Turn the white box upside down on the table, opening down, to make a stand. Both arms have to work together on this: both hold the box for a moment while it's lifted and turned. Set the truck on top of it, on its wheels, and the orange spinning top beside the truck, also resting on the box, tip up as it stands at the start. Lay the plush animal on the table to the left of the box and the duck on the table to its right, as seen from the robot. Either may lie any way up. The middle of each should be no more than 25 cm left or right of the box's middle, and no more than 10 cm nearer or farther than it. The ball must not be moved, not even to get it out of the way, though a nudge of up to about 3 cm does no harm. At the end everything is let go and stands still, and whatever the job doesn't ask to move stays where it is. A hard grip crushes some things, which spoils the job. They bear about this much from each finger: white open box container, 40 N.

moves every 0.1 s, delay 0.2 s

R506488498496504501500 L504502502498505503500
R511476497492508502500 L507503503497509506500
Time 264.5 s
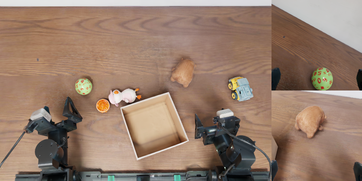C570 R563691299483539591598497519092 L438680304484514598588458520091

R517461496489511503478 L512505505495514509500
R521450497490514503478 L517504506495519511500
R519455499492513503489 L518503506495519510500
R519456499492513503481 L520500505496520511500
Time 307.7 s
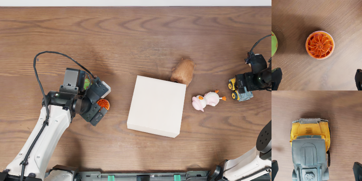C570 R606705328499598517599499515090 L464702307522595523573499432087

R489531494497497503500
R489522494498497503500
R490516494498497503500
R490512493498497503500
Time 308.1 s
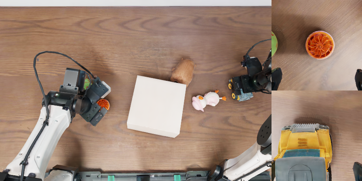C570 R607713329499598518599498516090 L464702307522595523573499432087

R490511494498497503500
R490510494498497502460
R490509494498497502460
R491509494498497502460
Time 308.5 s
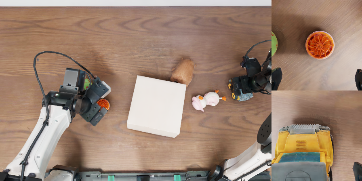C570 R607714329498599517599499516081 L464702307522595523573499432087

R490509494498497502460
R490509494498497502460
R491509493498498502460
R491505493498498503490
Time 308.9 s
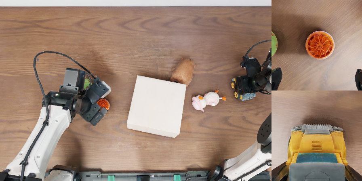C570 R607714330499598517599499516058 L464702307522595523573499432087

R491502493498498503490
R491492493498498502490
R491483494498498502490
R493471497
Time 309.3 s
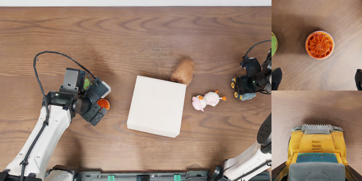C570 R607714329498598517599499516058 L465702307522595523573499432087

R497460504503498500460
R501462513507498498460
R502467516509498497460
R501476512507498498490
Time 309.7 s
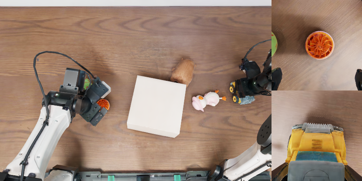C570 R604711325494599509599504516057 L465702307522595523573499432087

R499481509506498499490
R499481510506498498490
R499481510506498498490
R500483509506498499490
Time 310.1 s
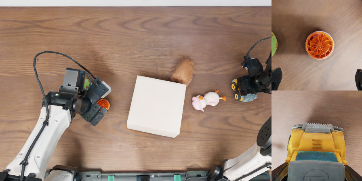C570 R605708326495599511599503516057 L465702307522595523573499432088

R500488506504499499490
R499495503
hold
hold
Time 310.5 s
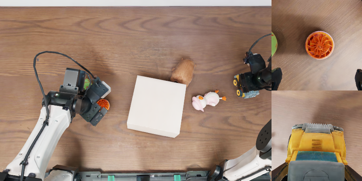C570 R605704328497599516598500518057 L465702307522595523573499432088

hold
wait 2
R489492497500501501490 L503509501
R477482493500503501490 L505517503
R479482495501503500490 L505518502
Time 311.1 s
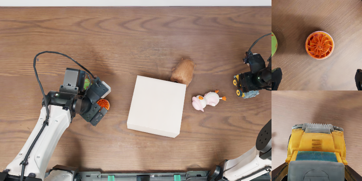C570 R605703328496599516598501519057 L465702307522595523573499432088

R477479494501505499490 L504525495
R475483489499507500490 L506529494497500501500
R470481486498508500490 L507533494497500501500
R482487490499507499490 L505526492496500501500
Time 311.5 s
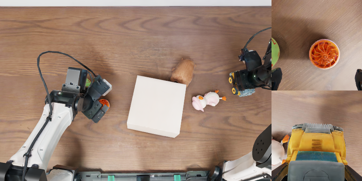C570 R596696327496598517598501519057 L466705310523594526573501432088

R482489488498508499490 L503523492496499501500
R478491487497508499490 L503522494
R469487486498508498490 L504526494
R480491489499508498490 L502522491497500502500
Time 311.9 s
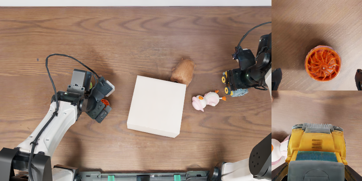C570 R587689325495598517599502516057 L467711312524594525573500432088

R480495488498509498490 L501519491497500502500
R477499486497510497490 L501517492498500502500
R468499484497509497490 L502519493498500502500
R480501486497509498490 L501517490497500502500
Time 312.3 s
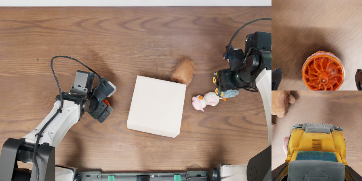C570 R576684322495598518599503513057 L469715312524594525573500432088

R482506485496510498490 L499514490497499502500
R478509484495510497490 L499512491498499502500
R468508481496509497490 L499512491498500502500
R481508484496509497490 L499512490497500502500
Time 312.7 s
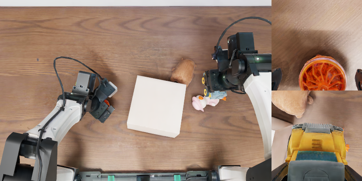C570 R565681320495598519599503510057 L469717313524594525573499432088

R483508485497510496490 L499511490497500502500
R479509485497511496490 L499510491498500502500
R470508483497510496490 L499509491
R483508486497510496490 L499508491
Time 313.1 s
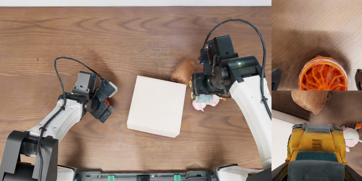C570 R554680316495598518600504507057 L469718313524594524573499432088

R484508488498511496490 L499507492498500502460
R480507490499511495490 L499504496499500502460
R472506488499510495490 L499502498500500501460
R471509490499511496490 L499502498500500501460
